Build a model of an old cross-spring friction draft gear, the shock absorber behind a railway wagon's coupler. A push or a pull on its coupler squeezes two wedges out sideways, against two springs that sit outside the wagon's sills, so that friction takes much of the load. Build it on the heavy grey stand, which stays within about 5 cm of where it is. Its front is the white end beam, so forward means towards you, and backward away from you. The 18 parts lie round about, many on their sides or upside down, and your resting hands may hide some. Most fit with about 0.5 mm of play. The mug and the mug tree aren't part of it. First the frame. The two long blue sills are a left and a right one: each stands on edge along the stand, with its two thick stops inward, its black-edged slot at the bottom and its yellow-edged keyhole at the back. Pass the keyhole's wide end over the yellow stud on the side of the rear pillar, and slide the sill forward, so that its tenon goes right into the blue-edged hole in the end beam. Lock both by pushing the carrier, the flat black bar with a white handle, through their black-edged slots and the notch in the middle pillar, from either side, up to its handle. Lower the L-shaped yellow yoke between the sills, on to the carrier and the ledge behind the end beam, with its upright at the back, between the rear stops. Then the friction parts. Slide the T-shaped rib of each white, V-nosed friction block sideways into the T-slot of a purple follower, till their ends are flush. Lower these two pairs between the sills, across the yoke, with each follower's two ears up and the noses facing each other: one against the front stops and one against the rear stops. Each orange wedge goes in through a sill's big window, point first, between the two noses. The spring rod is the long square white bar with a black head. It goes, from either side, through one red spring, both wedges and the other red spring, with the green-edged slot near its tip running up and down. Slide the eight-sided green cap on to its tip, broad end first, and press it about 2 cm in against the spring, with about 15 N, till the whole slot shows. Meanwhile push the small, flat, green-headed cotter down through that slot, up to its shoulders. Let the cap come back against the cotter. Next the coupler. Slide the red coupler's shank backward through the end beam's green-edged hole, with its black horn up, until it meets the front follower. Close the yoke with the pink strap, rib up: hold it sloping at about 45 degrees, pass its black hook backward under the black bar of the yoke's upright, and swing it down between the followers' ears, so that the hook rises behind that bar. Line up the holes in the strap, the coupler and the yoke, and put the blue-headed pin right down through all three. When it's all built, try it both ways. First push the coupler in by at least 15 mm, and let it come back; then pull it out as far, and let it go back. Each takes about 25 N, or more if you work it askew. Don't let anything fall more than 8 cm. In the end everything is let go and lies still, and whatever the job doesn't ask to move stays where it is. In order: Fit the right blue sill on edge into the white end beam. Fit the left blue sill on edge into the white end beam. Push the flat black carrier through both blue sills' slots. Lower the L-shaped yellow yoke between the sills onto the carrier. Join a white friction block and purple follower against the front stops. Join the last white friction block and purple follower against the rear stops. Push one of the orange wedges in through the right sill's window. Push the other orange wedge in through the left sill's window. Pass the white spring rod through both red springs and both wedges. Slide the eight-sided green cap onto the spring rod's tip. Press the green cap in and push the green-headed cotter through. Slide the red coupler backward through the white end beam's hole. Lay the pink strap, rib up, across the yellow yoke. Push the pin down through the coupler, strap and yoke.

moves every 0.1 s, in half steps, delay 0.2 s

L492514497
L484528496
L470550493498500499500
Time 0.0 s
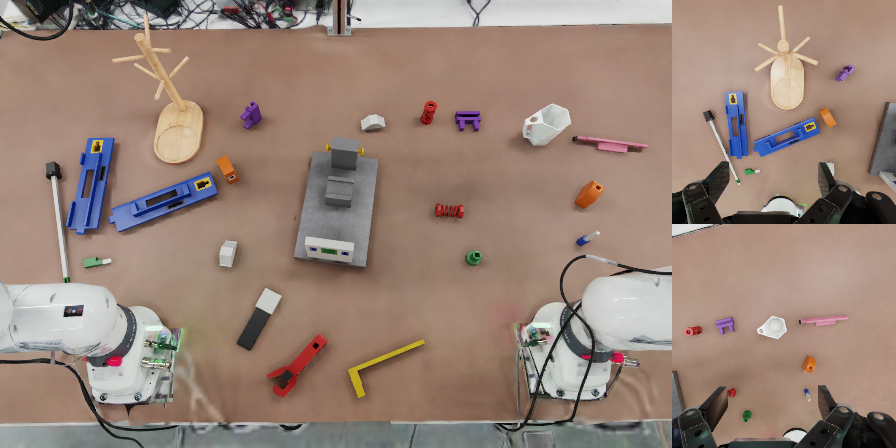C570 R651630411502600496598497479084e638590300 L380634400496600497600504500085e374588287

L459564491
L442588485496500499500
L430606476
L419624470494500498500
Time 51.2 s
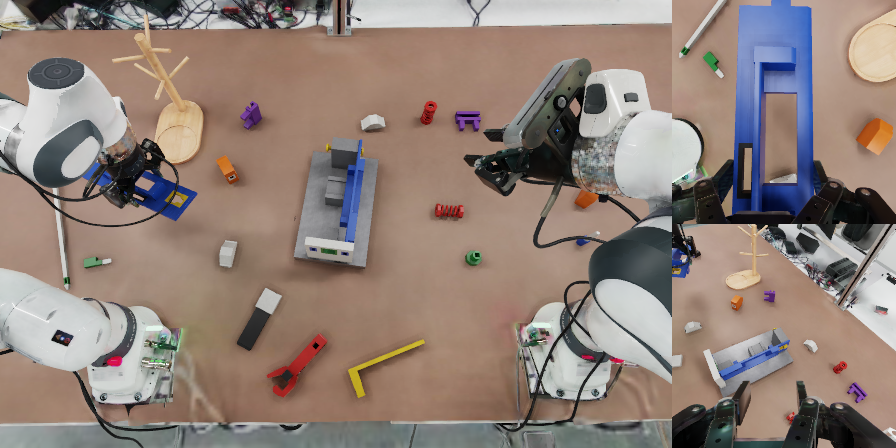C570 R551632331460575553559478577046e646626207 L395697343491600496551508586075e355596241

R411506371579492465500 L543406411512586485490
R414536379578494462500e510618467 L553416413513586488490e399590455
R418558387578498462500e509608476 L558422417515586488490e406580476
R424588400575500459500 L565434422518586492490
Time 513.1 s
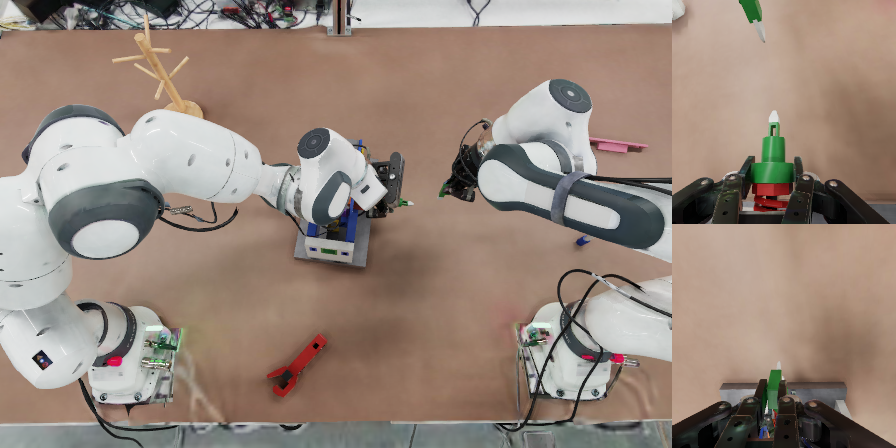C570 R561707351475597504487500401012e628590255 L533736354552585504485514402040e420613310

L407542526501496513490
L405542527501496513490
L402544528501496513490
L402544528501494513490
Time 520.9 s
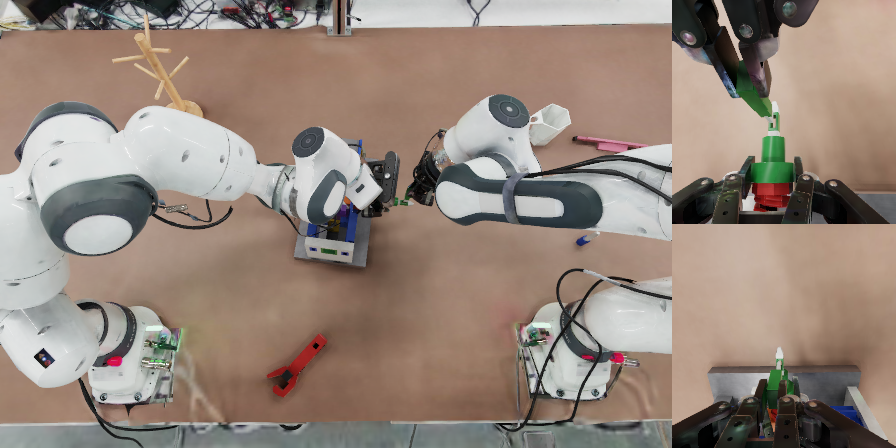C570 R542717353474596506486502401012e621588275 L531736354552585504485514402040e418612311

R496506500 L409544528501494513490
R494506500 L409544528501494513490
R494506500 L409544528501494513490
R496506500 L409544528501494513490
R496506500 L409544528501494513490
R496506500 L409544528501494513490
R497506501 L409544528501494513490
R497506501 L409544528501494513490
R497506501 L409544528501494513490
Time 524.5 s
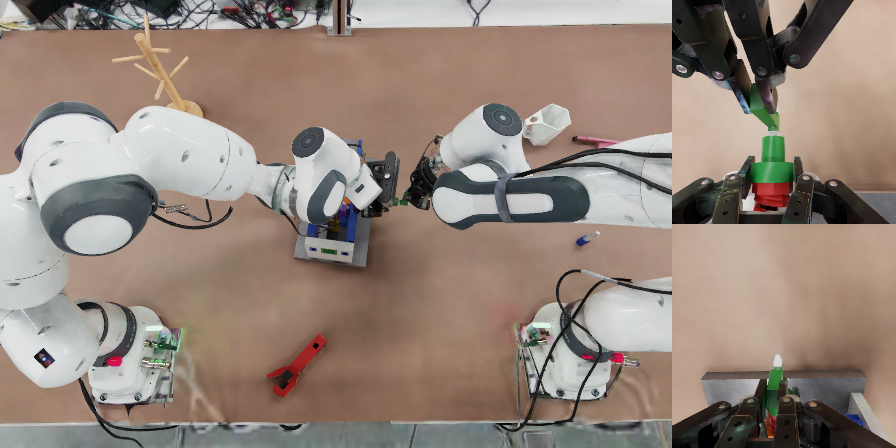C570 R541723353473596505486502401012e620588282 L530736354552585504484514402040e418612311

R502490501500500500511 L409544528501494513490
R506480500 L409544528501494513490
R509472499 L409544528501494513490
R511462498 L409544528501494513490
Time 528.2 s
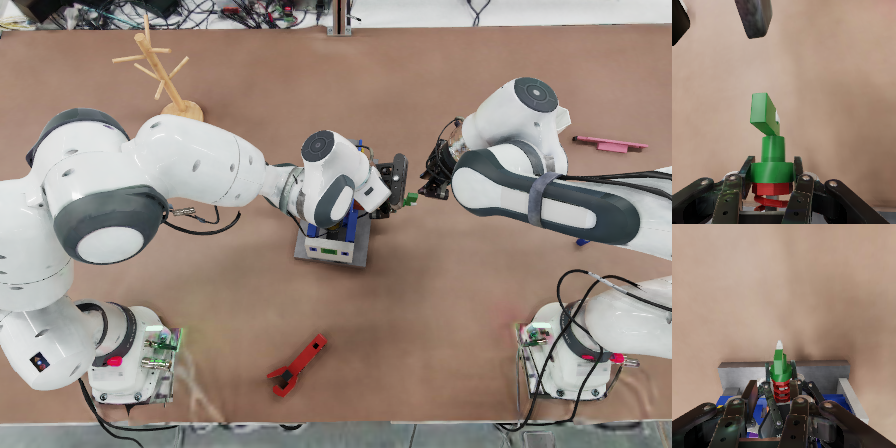C570 R546705352473596506486502401032e625588262 L535736354552585506485515402040e422614309

L502504501
L500504500
hold
hold
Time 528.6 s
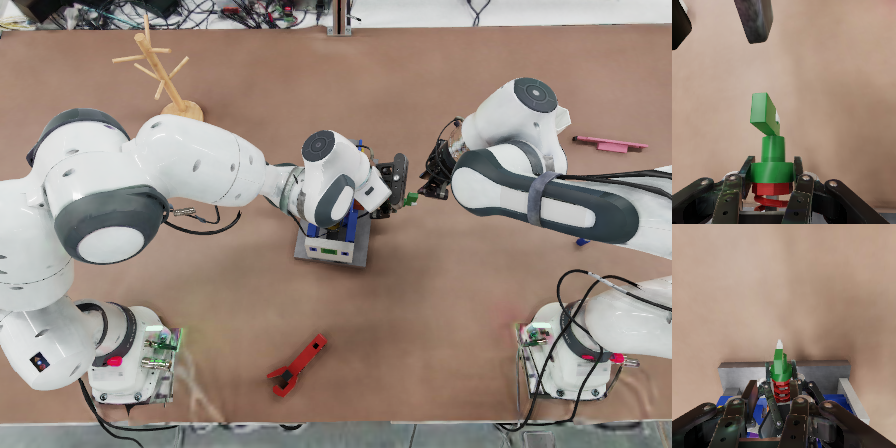C570 R546706352473596506485502401032e625588262 L535736354552585506486515402040e422614309

hold
hold
L500498500501500498528
L500494500501500498528
L498492499500500500528
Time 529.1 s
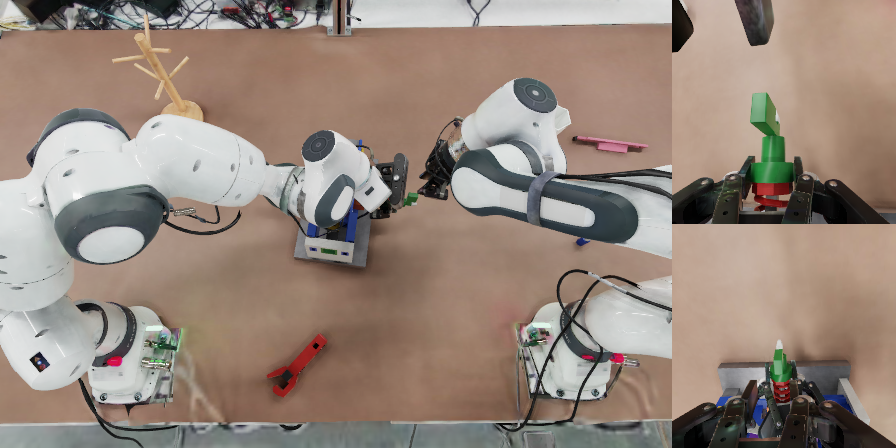C570 R546706352473596506485502401032e625588262 L535736354552585506486515402040e422614309

L496488499501500498522
L490468498501502498511
L482452498
L467430496
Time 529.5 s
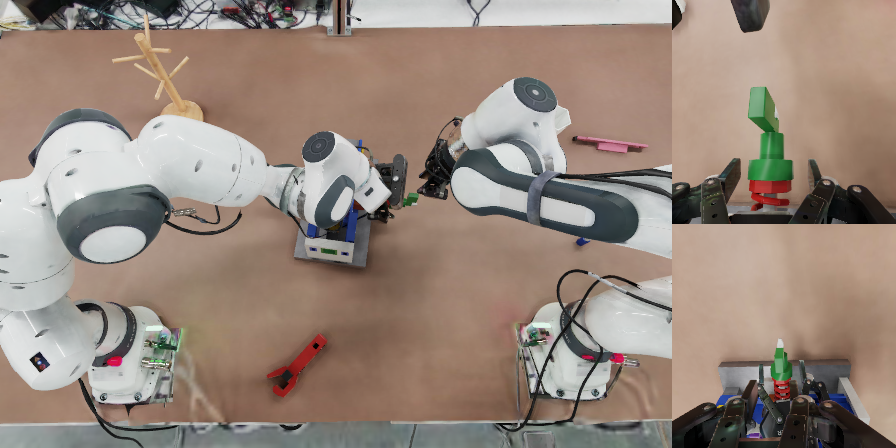C570 R546705352473596506485502401032e625588262 L535737354552586505486514402067e422614309

L453410494501500498500
L427382495494494500500
L405362493489486502500
R505484498 L384344498482476504500
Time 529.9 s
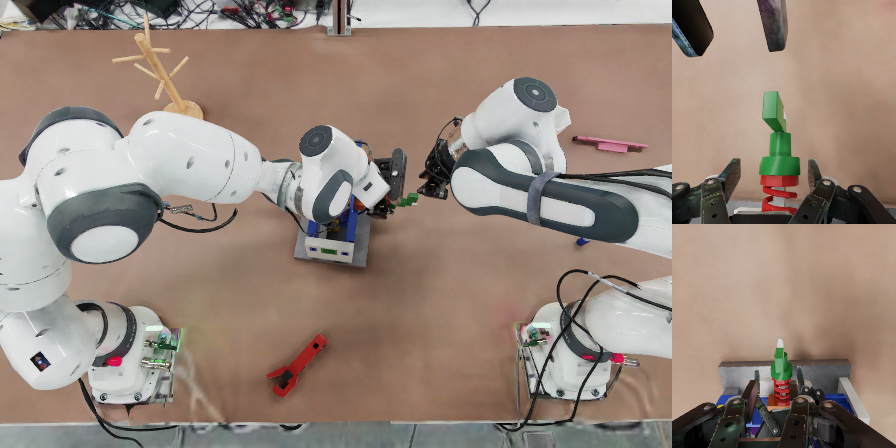C570 R546705352473596506485502401032e625588262 L534732355552585505487514402067e419611308

R510468495 L369336503477470504500
R518460468499496497500 L353346512472462507500
R525454443501494498500 L343360517469458508500
R533464397504488495527 L330388521467452509500
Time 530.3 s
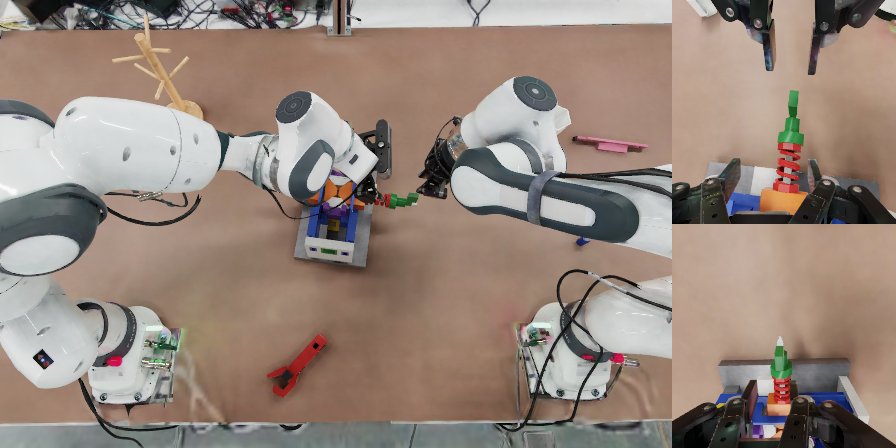C570 R546705352473596505486501401032e625588261 L522713358550587503499504400067e407600301

R539474359507484494527 L325412525467450509500
R537492328509478493526 L319438527467448509500
R534502314512476491514 L318456527466446511500
R514510316514472490500 L318472527466446511500
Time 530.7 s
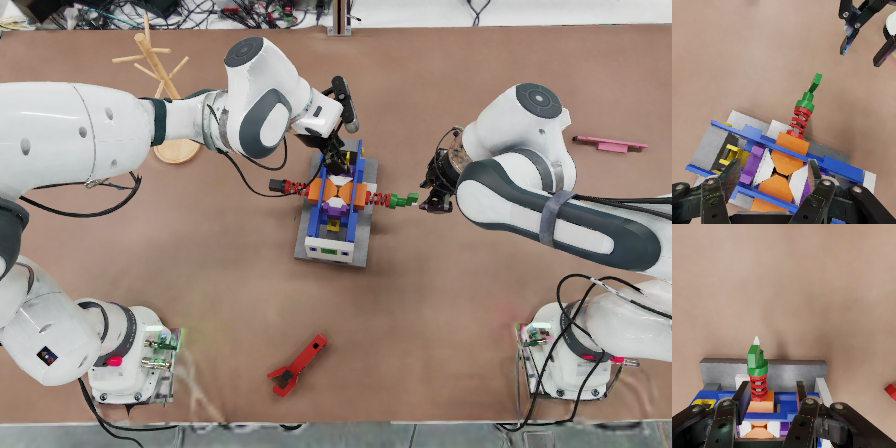C570 R545701336475597501496500400057e631591250 L497697366544590498528484405067e391591292

R497516322514472490500 L320480526468446512500
R472520332513472488500e557550421 L323484529470448512500
R453524342510472489500e528532453 L326486528472450511500
R437526353509470488500 L330484527474452512500
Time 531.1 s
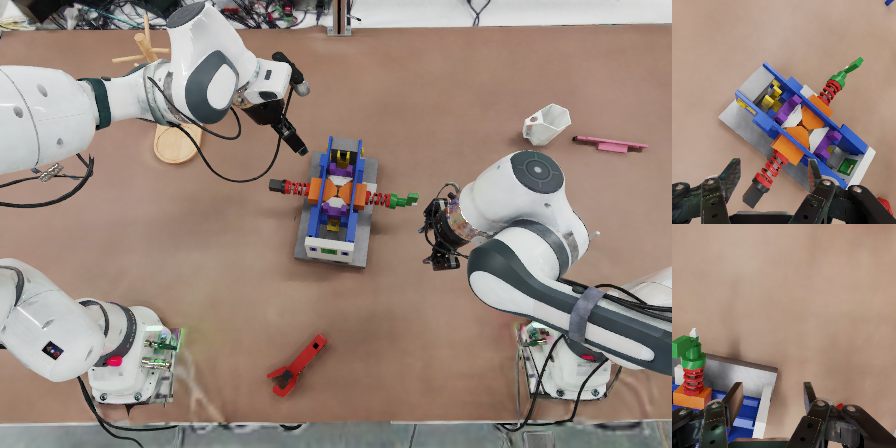C570 R542704307479598501515505401059e641597236 L470695374539592493555470422067e383589289

R421524360505468487500 L333484526477454511500
R404522362502466488500 L351482522482464508500
R389526361499466487500 L370482516487470506500
R376528374497466486500 L400482510492480504500
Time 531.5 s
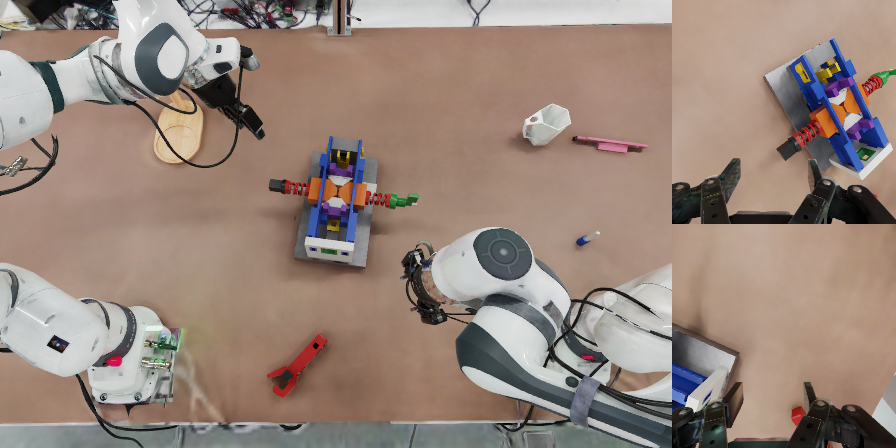C570 R534707287484599504533509406059e642600232 L447695381535593489573466441067e379588288

R367528387497468486500 L424482504495486502500
R369524409496472488500 L447480500497492501500
R376518425493478491500 L461478496500496500500
R377512440492480493500 L477476494
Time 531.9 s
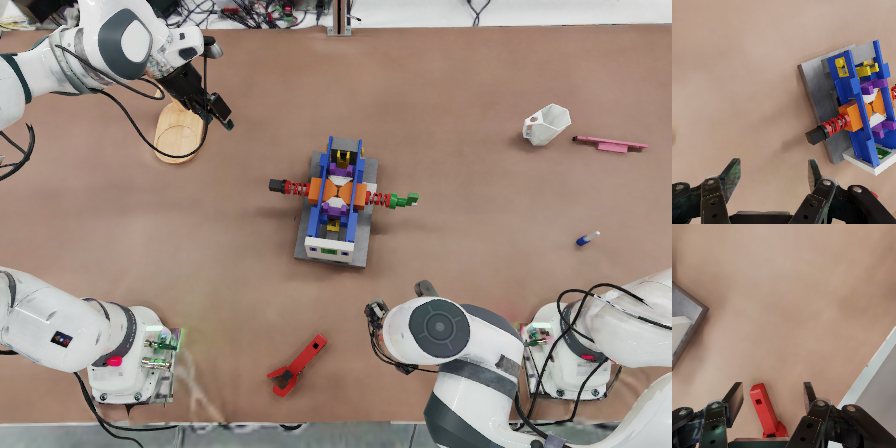C570 R518712266491599504552508415059e630597237 L431696385533594488582465454067e376588288

R377510451496482494500e383528512 L490476492
R360512464500480494500e371562470 L498476489
R348522474504474489500 L502476488
R351540488509476486500 L502476488
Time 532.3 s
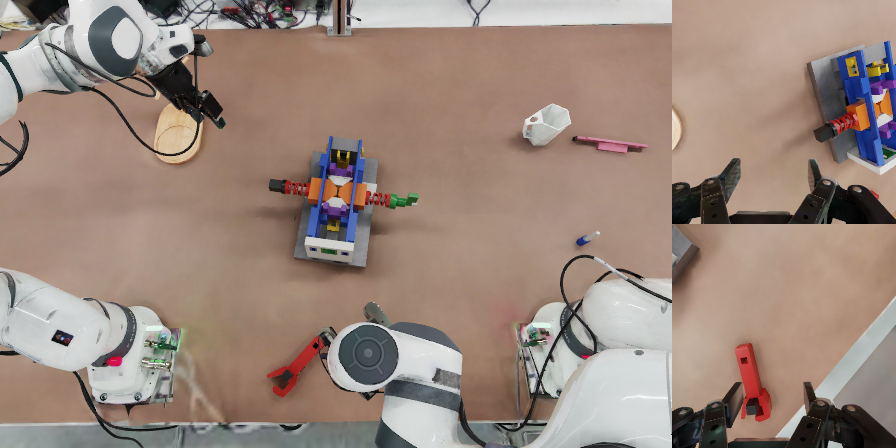C570 R499713254492600497563502422059e612596246 L427696386532594487583465456067e375588288

R356562498512480485500 L502476488
R389586506516486487500 L502478490
R418598508515490488500 L502484490
R452594508512496491500 L501494492
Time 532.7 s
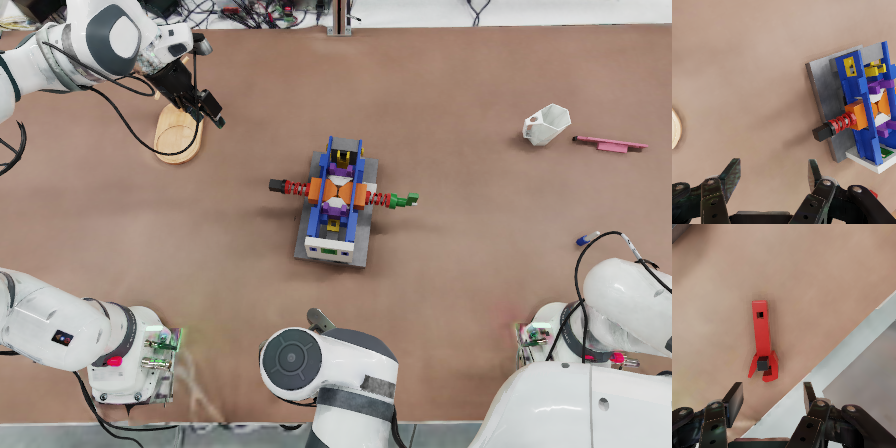C570 R476713249495600494573499431059e594607242 L427694385533594488583465456067e375588287

R476580508509498493500 L498504493
R492554510505500493500 L498510495
R496534511 L496510499
R497522514e488522487 L497506501
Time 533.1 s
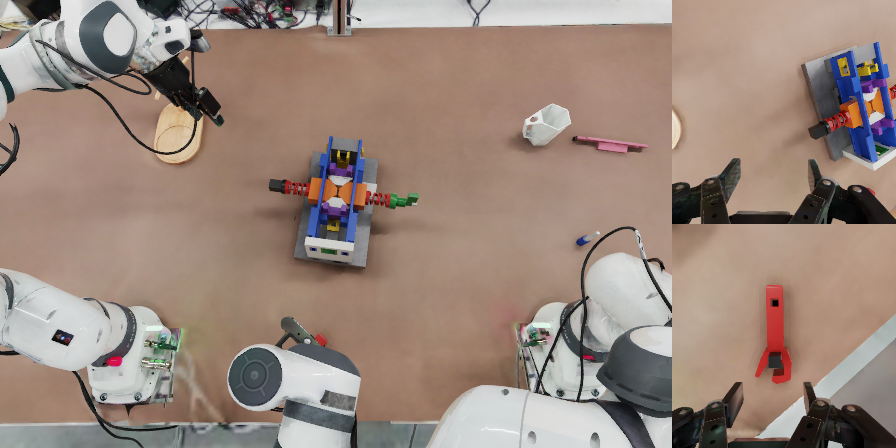C570 R471724248498600498575501434059e585616238 L427692384533594488582465455067e374587285

R499518515 L500504504
R500518517 L502502505
R501520520504502495500 L502500505
R499518519506502496500 L502500505
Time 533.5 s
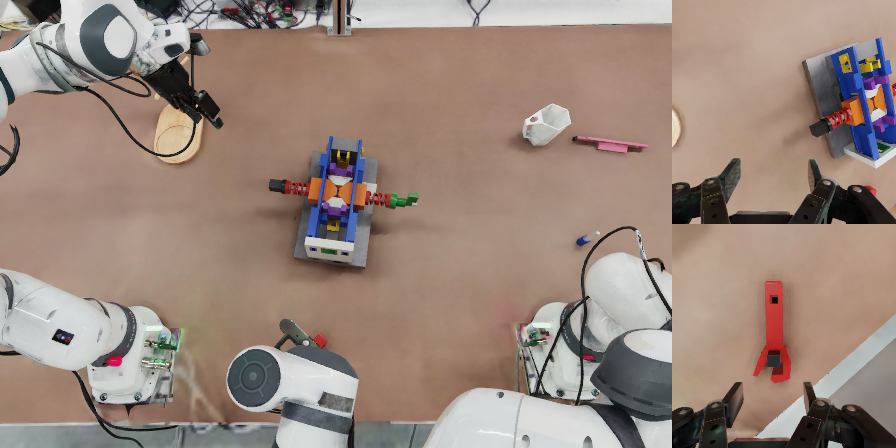C570 R470724248497600497575500434059e585617237 L426693384533594488582465455067e374587285

R497516514 L502500505
R497510508
R497504501
hold
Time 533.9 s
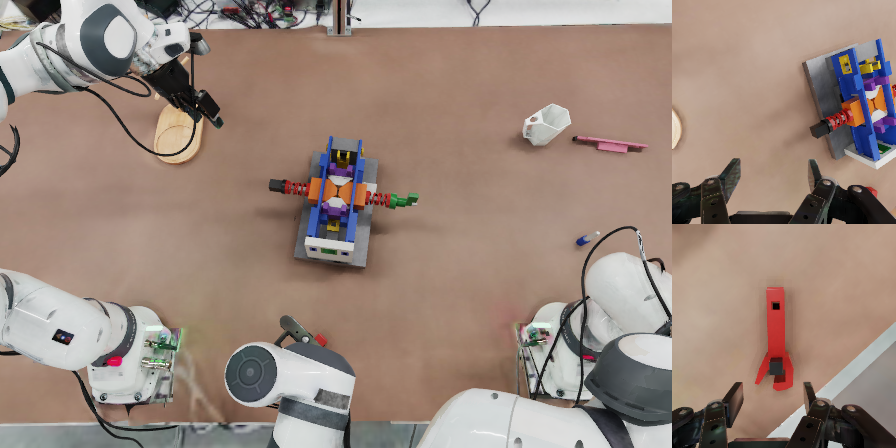C570 R470726250499600499574499433059e583619236 L427693384533594488582465454067e374587285

R503494499
R504492500
R505494498
R506496496
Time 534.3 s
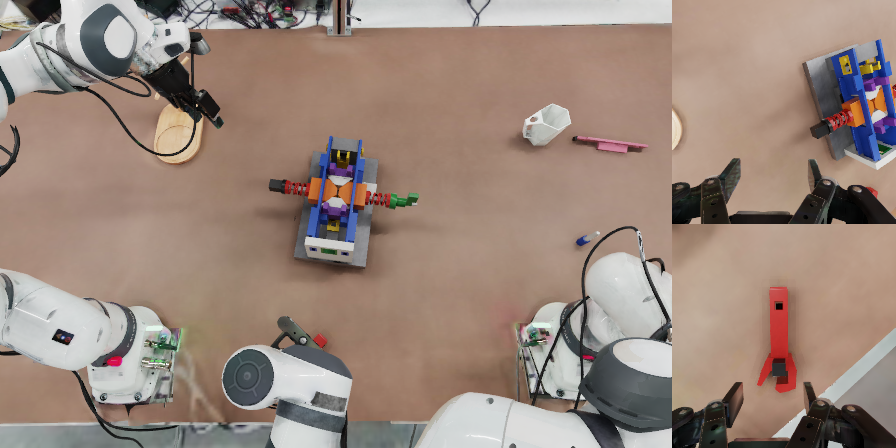C570 R470727250500600500575500433059e583621236 L427693384533594488582465454067e374587285

R506496496
R506496496
R506496496
R505498498
R505498498
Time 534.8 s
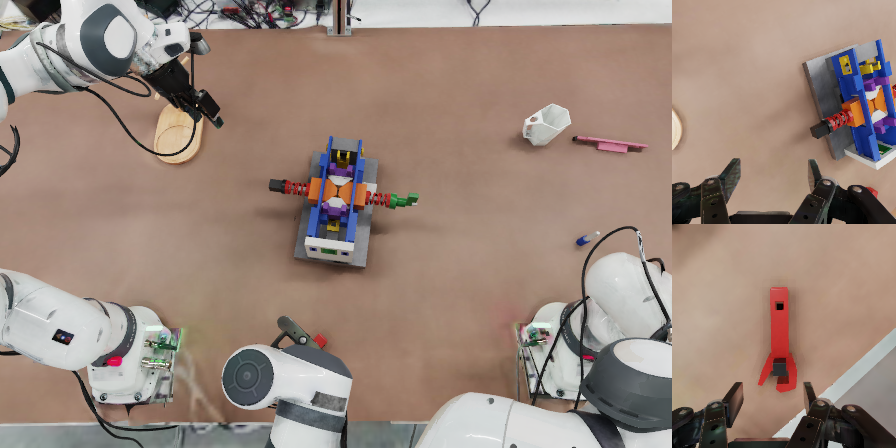C570 R470727250499600500575500433059e583621236 L427693384533594488582465454067e374587285

R506498500
R506500500
R506500500
R504502500
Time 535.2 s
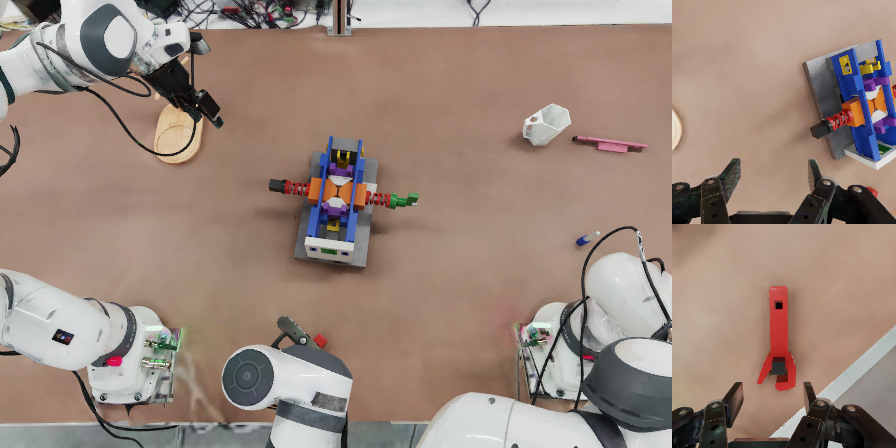C570 R470726250499600500575500433059e583620236 L427693384533594488582465454067e374587285

hold
hold
hold
hold
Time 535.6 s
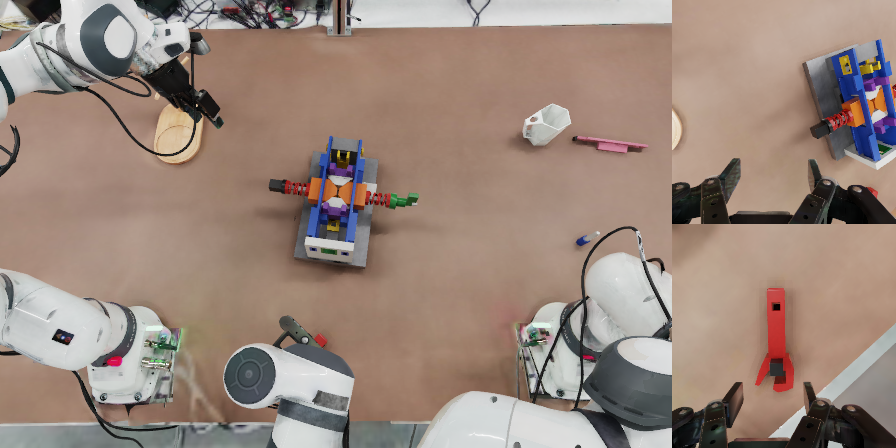C570 R471726250500600499574499433059e583620236 L427693384533594488582465454067e374587285

hold
R495528502
R493556502499502502500
R493576502
R489590502
R485586507
R481576510
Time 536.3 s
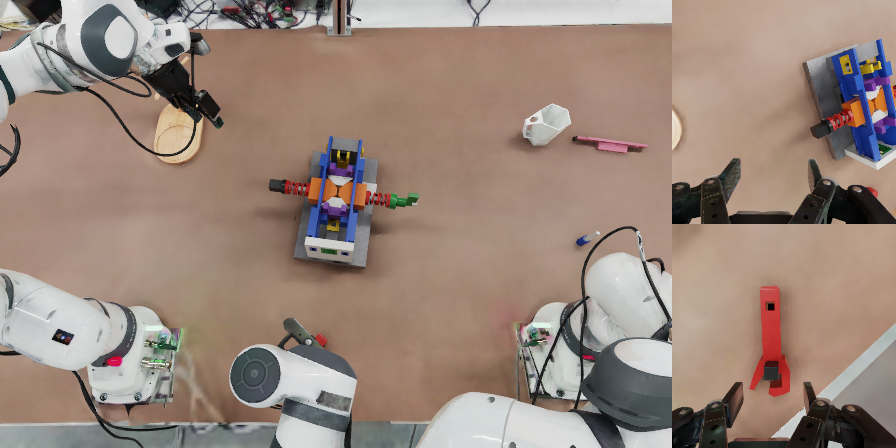C570 R472732249500600498573498432059e583621235 L427693384533594488582465454067e374587285

R479562510
R480550508
R479542505
R478538502
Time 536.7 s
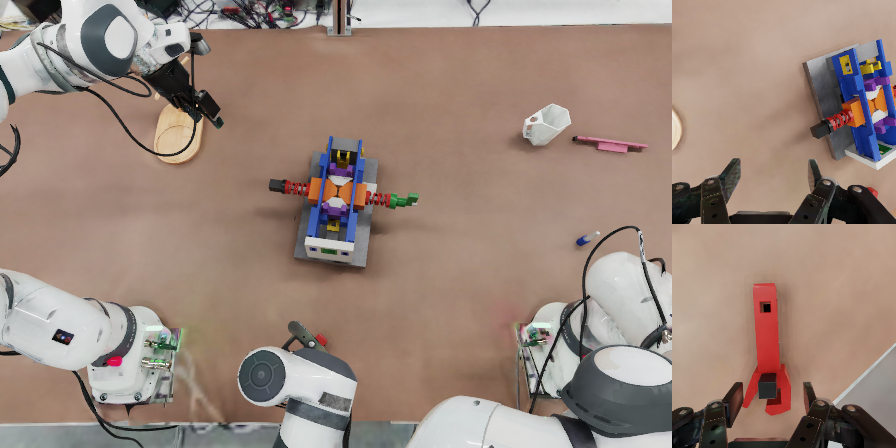C570 R473740249500600499572499431059e581625234 L427693384533594488582465454067e374587285

R478536502
R477538504
R477536504
R477534504
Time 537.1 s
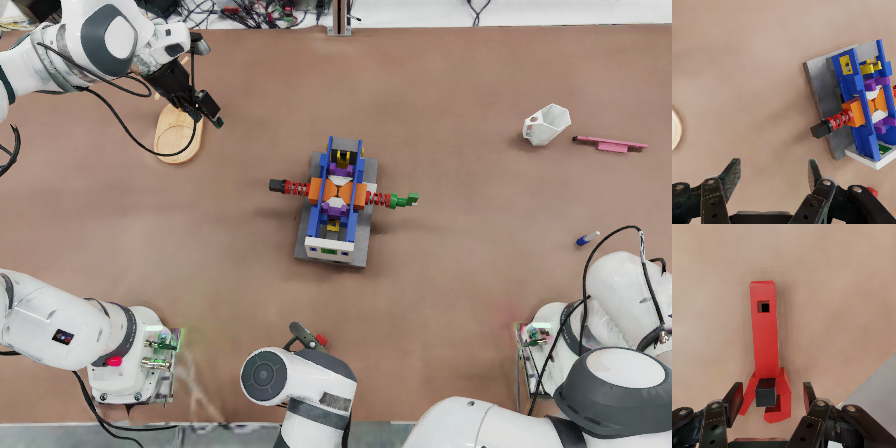C570 R473744249500600499572499431059e580626233 L427693384533594488582465454067e374587285

R477530504501496503494
R477524504501496503494
R475522504501496503489
R476520502501496503495
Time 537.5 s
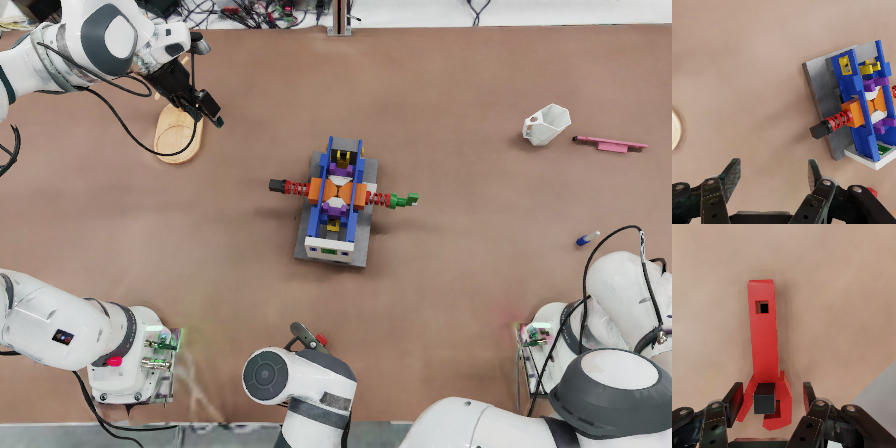C570 R473746249500600499572499431056e579627233 L427693384533594488582465454067e374587285

R476518502501496503490
R476518502501496503495
R476516502501496503489
R478516502499496502494
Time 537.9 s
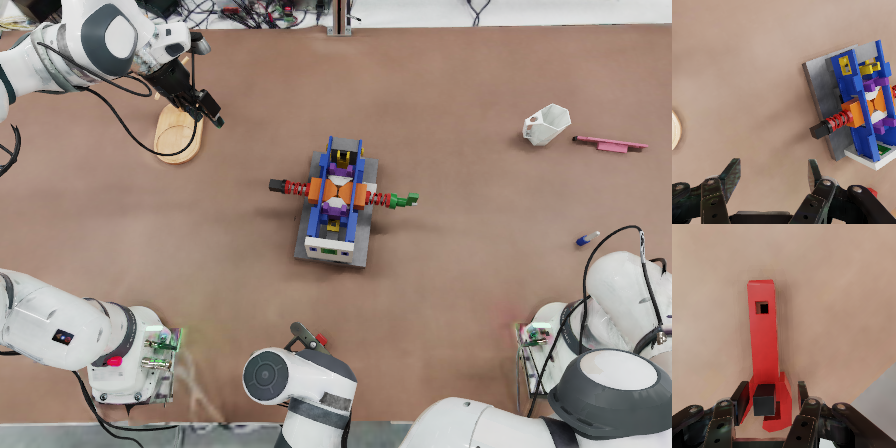C570 R473747249500600499572499431045e579628233 L427693385533594488582465454067e374587286

R483512505499498502460
R490506505499498502463
R496500500500500500463
R501494496500500500474e505502493
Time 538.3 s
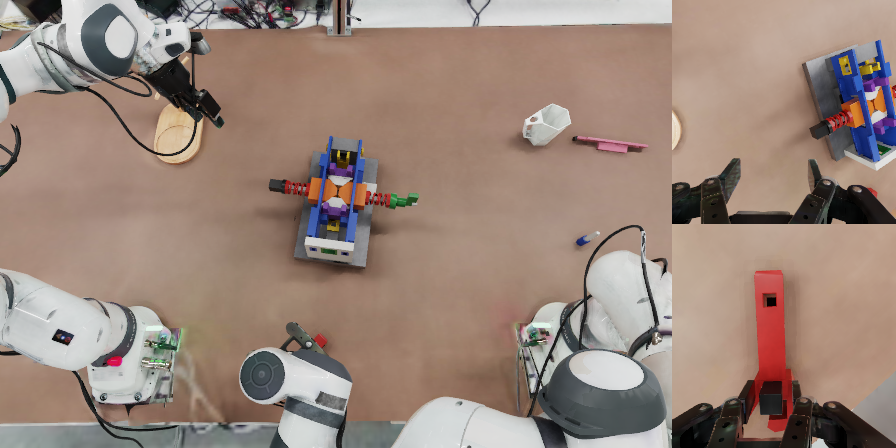C570 R470749250499600499573500432031e577630233 L427693385533594488582465454067e374588286

R504494495500500500479
R505494498500500500479
R505494498500500500479
R506494500
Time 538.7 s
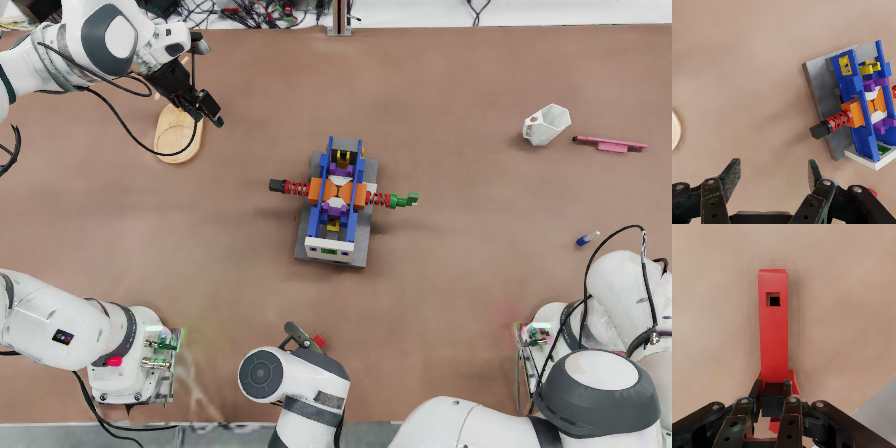C570 R469749250499600499574500432021e577631233 L427693385533594488582465454067e374588286

R506494500
R508496503
R509496505
R509498505
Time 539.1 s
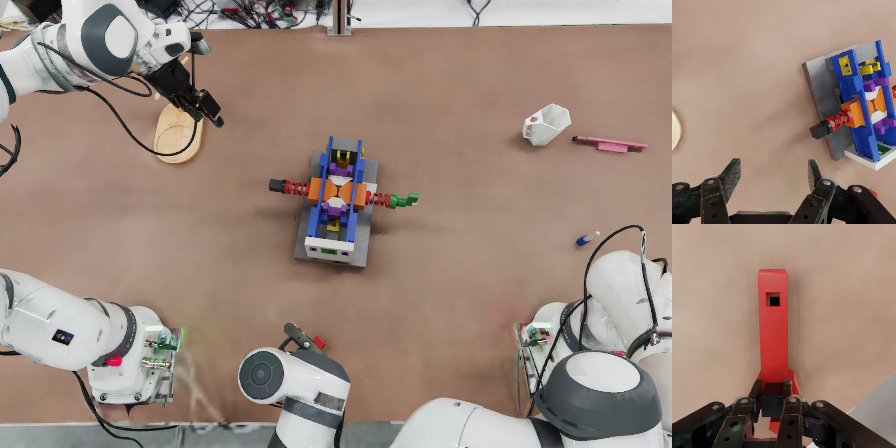C570 R469749249498600499574500432021e577631233 L427693385533594488582465454067e374588286

R507500505
R506500502
hold
hold
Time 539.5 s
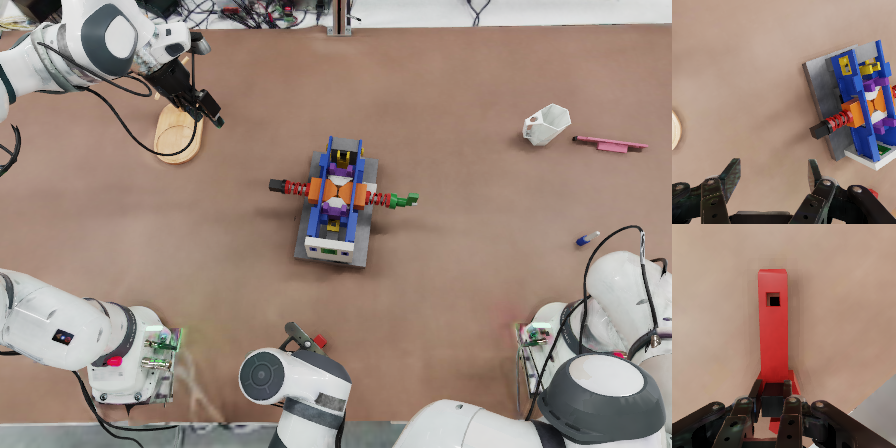C570 R470749250499600499574501432021e577631232 L427693385533594488582465454067e374588286

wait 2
R501480498
R501464498
R503434499
R504410495
R526376488498494499490
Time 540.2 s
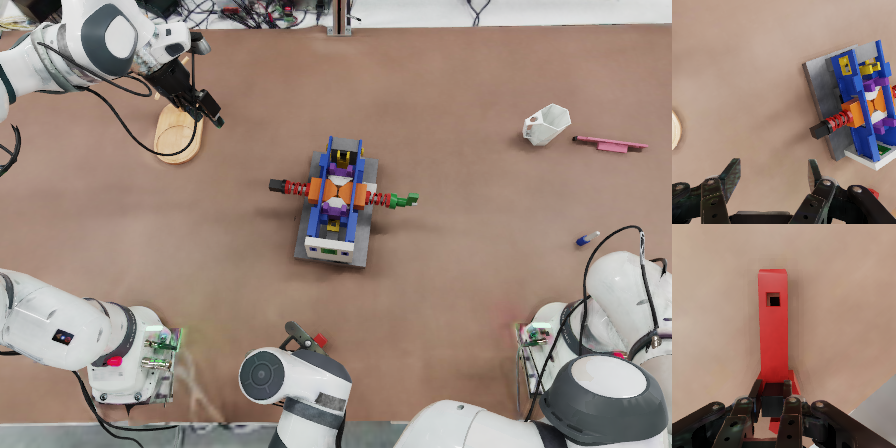C570 R470747250499600500574501432021e578630232 L427693385533594488582465454067e374588286

R546352485501488498490
R575338481501482498490
R597332474499478497490
R615336472499472497490e629372539
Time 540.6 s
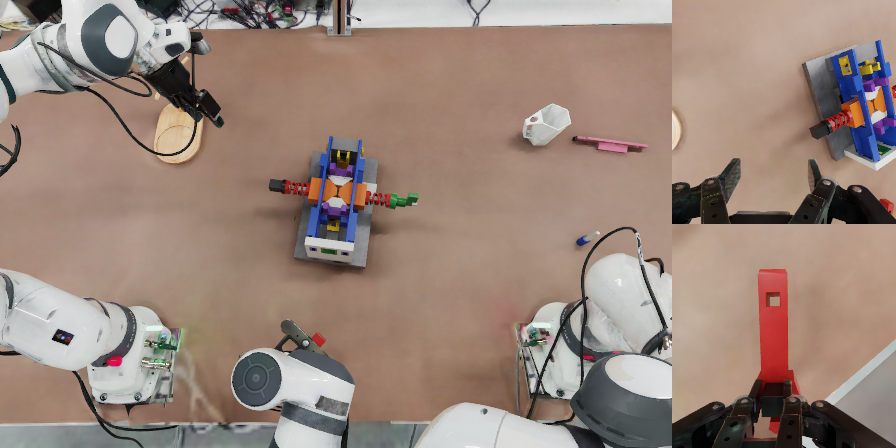C570 R471728248498600500577502436021e586621233 L427693385533594488582465454067e374588286

R625342473499470497490e636376554
R630354488499466497490
R632366501499466497490
R616406521497470497490
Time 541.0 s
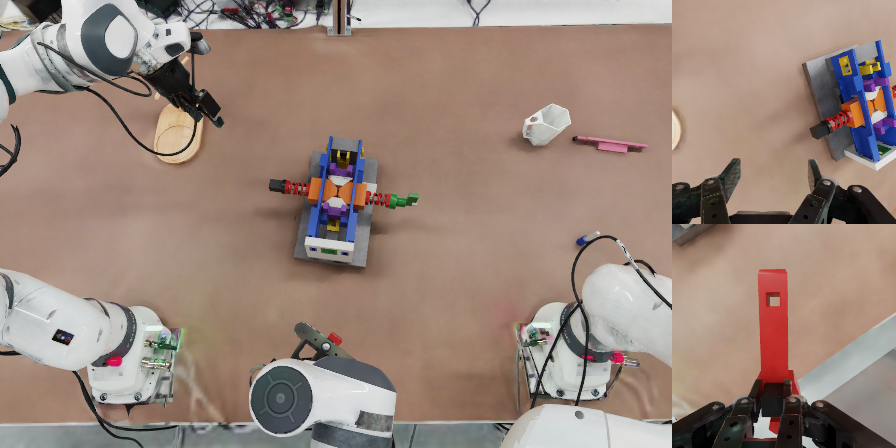C570 R484705245497600501584503445021e601607236 L427693385533594488582465454067e374588286

R600442537495474496490
R567508572495472496490
R539554604500468496490
R503576603504470500490
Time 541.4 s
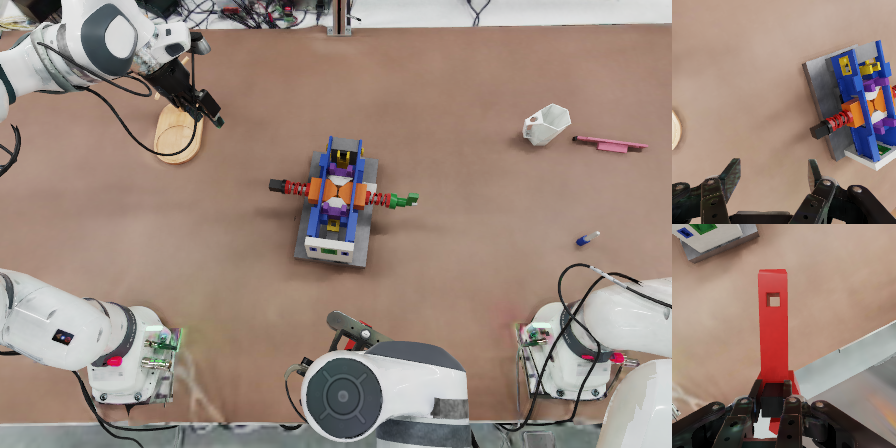C570 R500688248498600499590502457021e617594248 L427693385533594488582465454067e374588286

R479576586505476504490e456494561
R468554552504482506490e460500541
R464532527504486506490
R462524522506486507490
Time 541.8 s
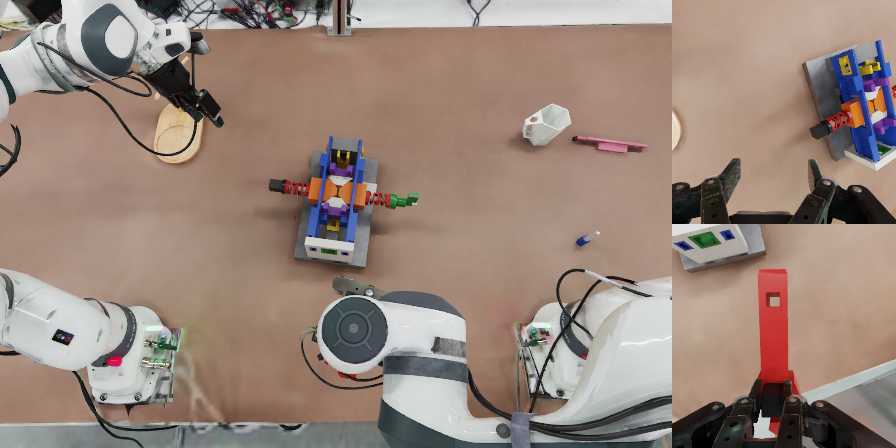C570 R504700263501600498595499469021e616591258 L427693385533594488582465454067e374588286

R458528523506486507490
R438560547506482507490
R418594572506478507490
R414610594511478506490
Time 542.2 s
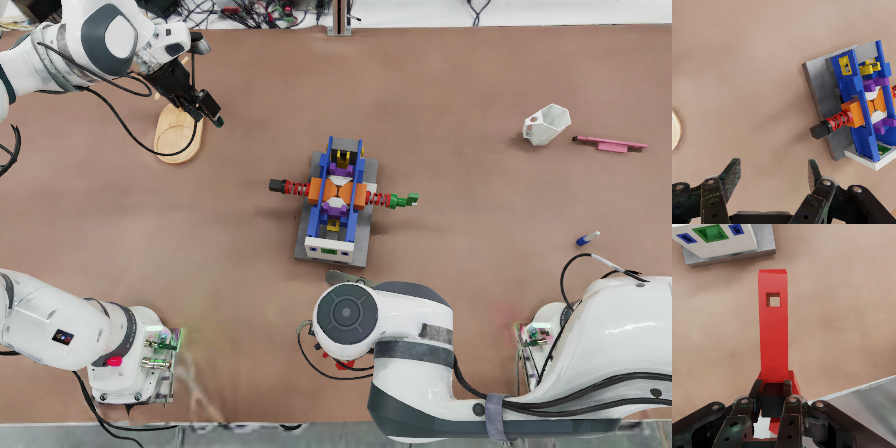C570 R502705265501600497597499474021e612592259 L427693385533594488582465454067e374588286

R416622606516482502490
R435604595519486501490
R446582576515490501490
R458554557512492502490
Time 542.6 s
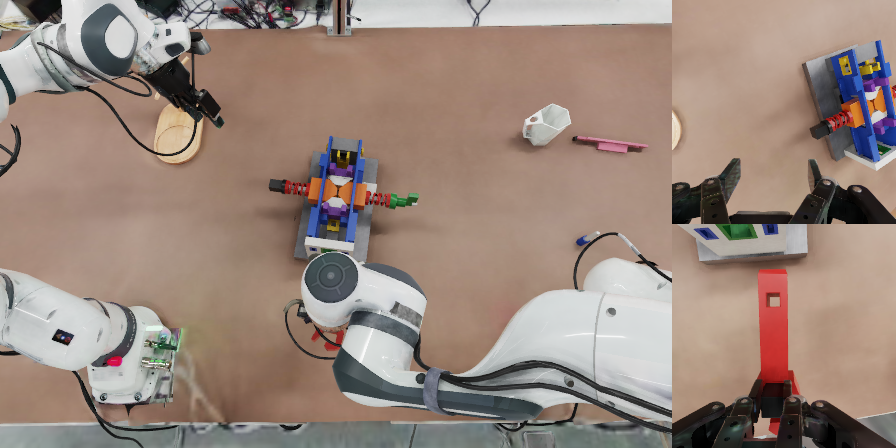C570 R495718277499600495599500483021e600598254 L427693385533594488582465454067e374588286

R465532543507494505490
R467512526504496506490
R468502512502498505490
R469500503
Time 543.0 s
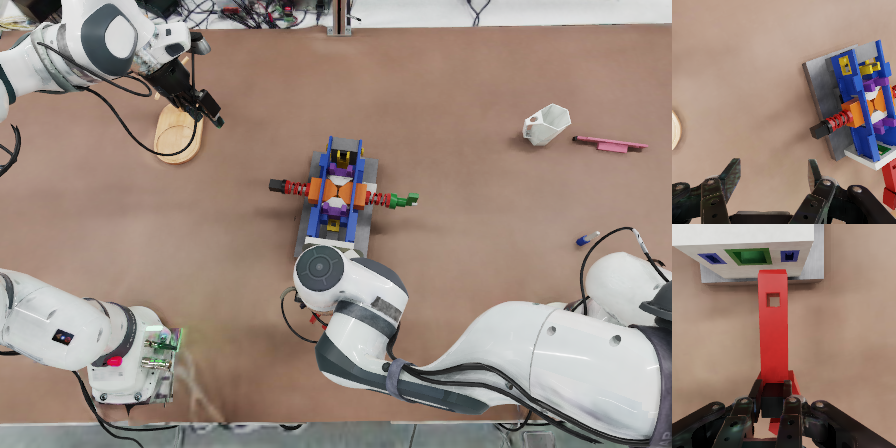C570 R493727287501600500599499486021e592604250 L427693385533594488582465454067e374588286

R468500499
R471502498
R472502500
R476502502
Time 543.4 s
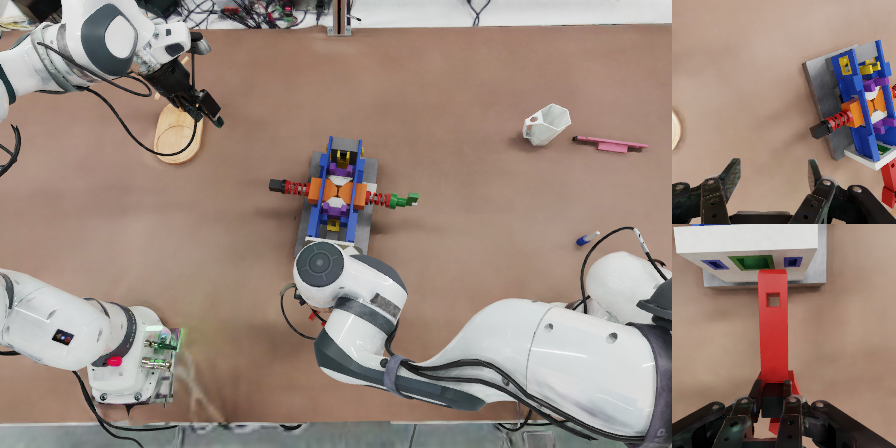C570 R493727288500600500599500486021e591604250 L427693384533594488582465454067e374588286

R481502506
R489502507
R496502505
hold
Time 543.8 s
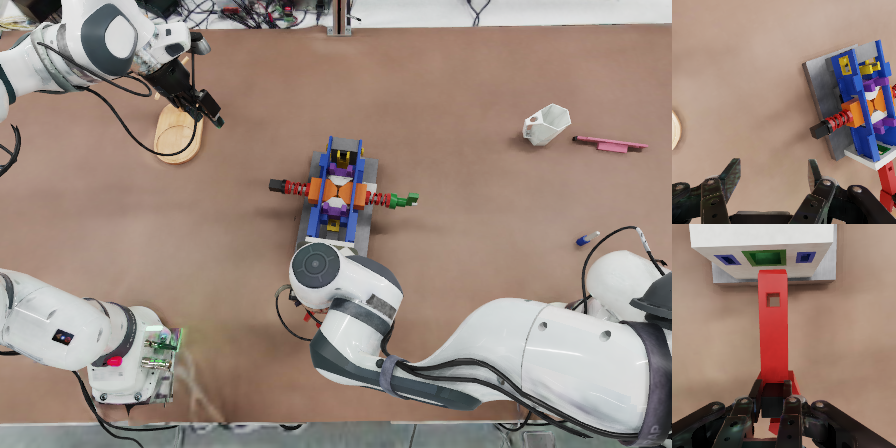C570 R490727287499600500599501487021e590605251 L427693384533594488582465454067e374588286

hold
hold
hold
hold
